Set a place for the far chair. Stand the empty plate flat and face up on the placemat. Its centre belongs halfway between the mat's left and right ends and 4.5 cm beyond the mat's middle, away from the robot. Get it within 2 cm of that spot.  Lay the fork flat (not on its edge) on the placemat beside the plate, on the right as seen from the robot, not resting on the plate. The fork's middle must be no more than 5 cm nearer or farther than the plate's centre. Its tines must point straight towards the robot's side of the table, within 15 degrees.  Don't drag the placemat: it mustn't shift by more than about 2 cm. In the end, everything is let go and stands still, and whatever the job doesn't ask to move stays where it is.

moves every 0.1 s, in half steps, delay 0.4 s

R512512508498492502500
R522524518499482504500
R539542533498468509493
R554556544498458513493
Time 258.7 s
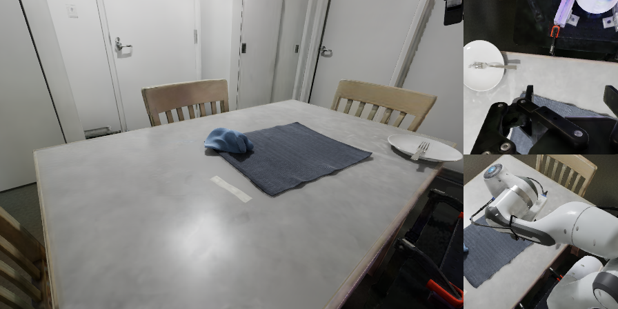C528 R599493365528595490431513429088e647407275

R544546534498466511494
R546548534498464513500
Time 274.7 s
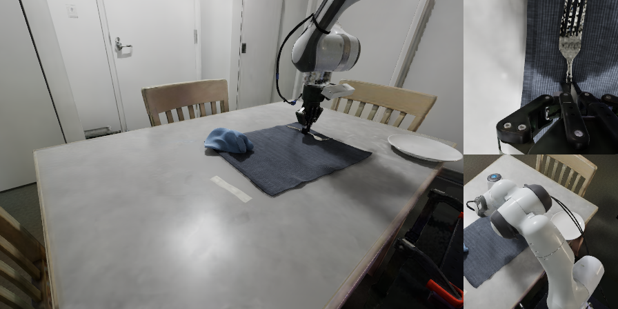C528 R572577445501600501419501441008e592439354

R501498496
R501498496
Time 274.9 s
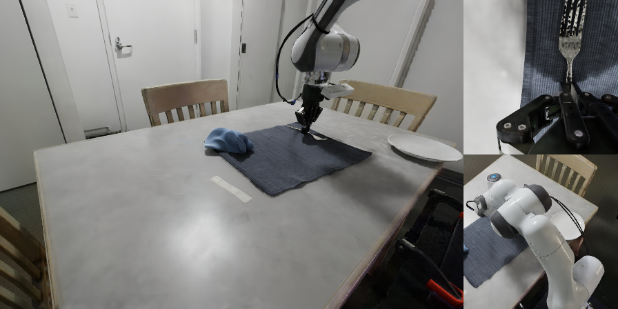C528 R572577445501600501419501441008e592439355

R502496498
R502496498
R501496496
R501496496
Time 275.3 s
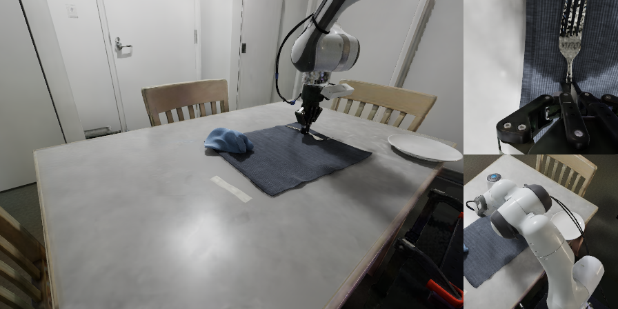C528 R572577445500600501419501441008e592439355

R499496496
R501496496
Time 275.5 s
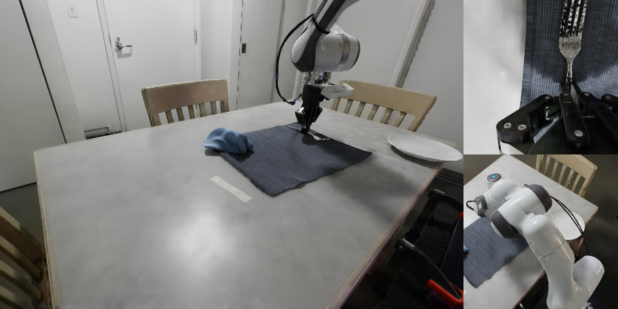C528 R572577445500600501419501441008e592439355

R501496496
R502496498
R501498496
R501498496
R503500495
R503500495
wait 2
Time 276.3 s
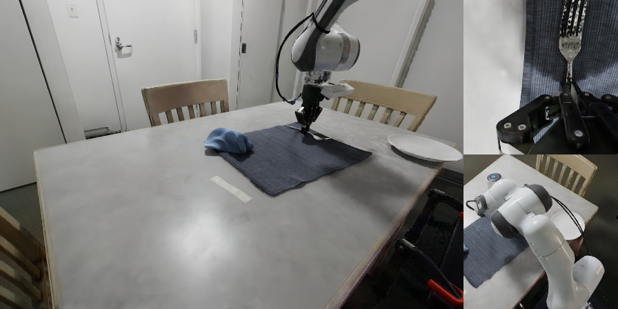C528 R572577445500600501419501441008e592439355

hold
hold
hold
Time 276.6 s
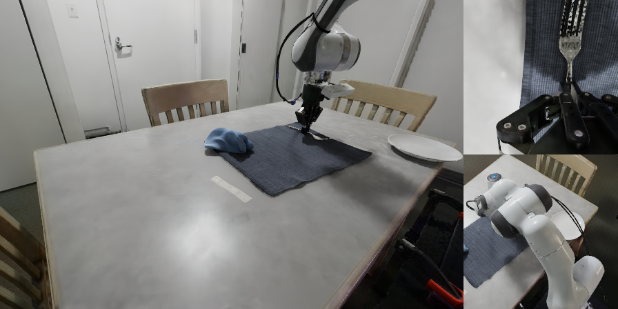C528 R572577445500600501419501441008e592438355

R500500502500500500514
R500500500500500500514
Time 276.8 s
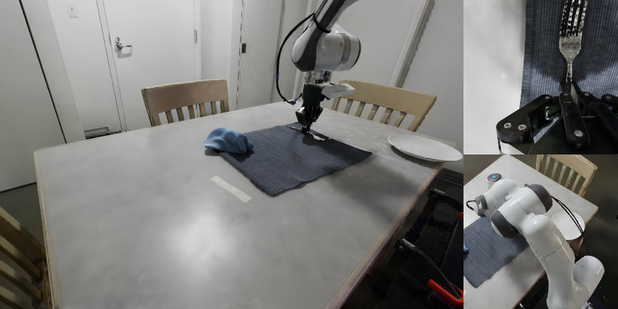C528 R572577445500600500419500441008e593438354

R500500500500500500514
R500500500500500500505
hold
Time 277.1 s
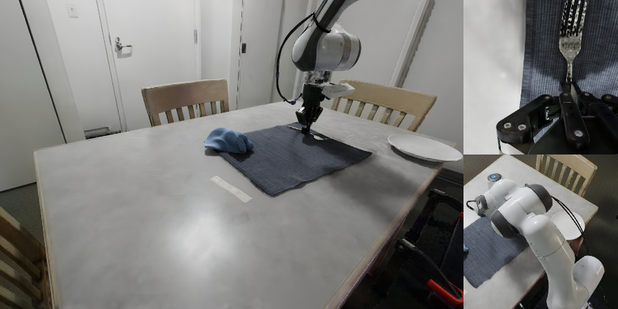C528 R572577445500600500419500441009e593438354

hold
hold
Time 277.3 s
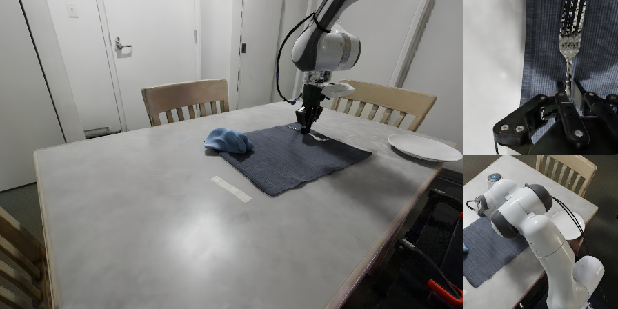C528 R572577445500600501420500441020e593438354

hold
hold
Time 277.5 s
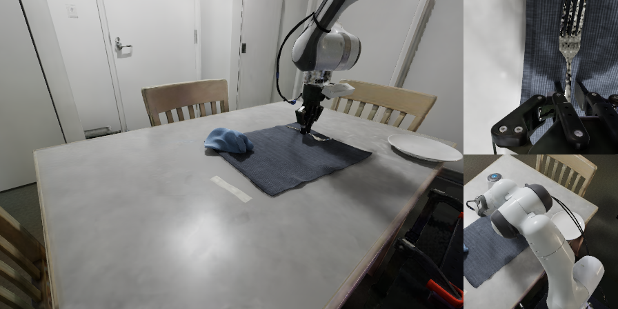C528 R572577445500600501419500441023e593438354

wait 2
R500476502
R500450502500500498500
R511414494504504489500
R524384485508506480500
R546392466512512469500
R559410447514514467500
R560440441512516469500
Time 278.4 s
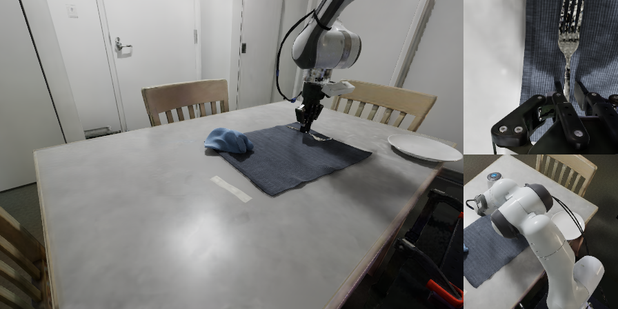C528 R571574446500600501420501440023e593437353

R571468437514516469500
R580486441516516468500
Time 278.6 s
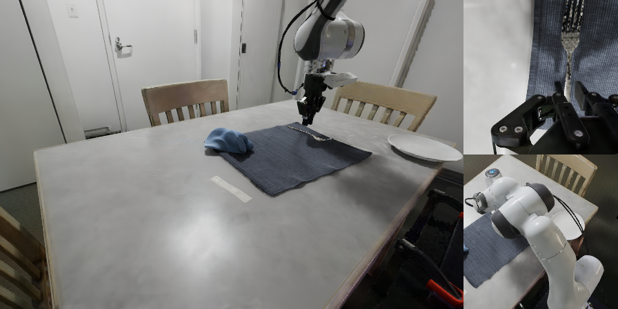C528 R573566446504600504420506441023e593433350

R581494447518514470500
R581500447520514469500
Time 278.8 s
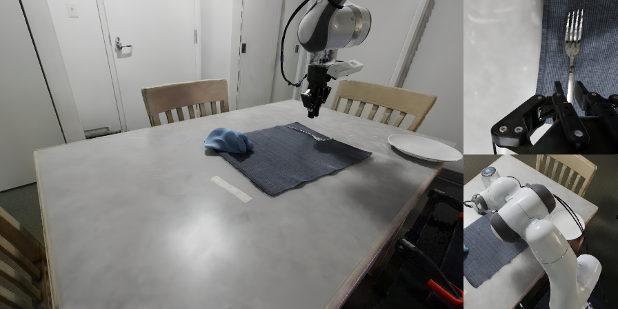C528 R577559443512599507419514443023e592428344

R580500449521514471500
R576498452523514471500
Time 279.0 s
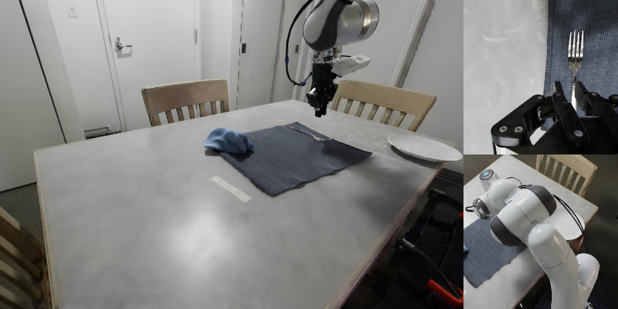C528 R582557438520598508419521446023e592425340

R574498452523514473500
R577496456523512471500e468498453
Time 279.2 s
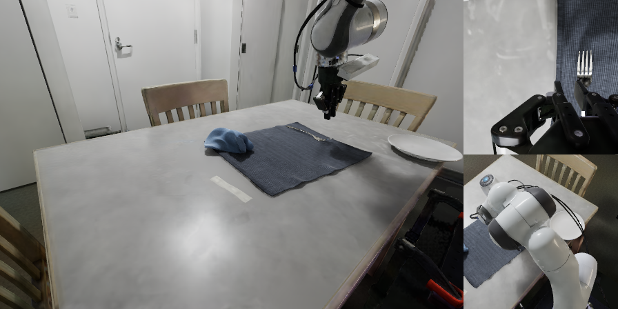C528 R588558434528595510419529449023e590423336

R576498460523512471500e463504457
R576498464525512471500
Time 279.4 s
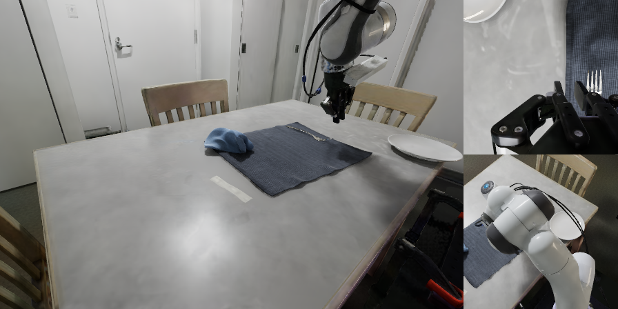C528 R595559429536593513420537452023e589422333

R577498468527512470500
R576498472527510470500
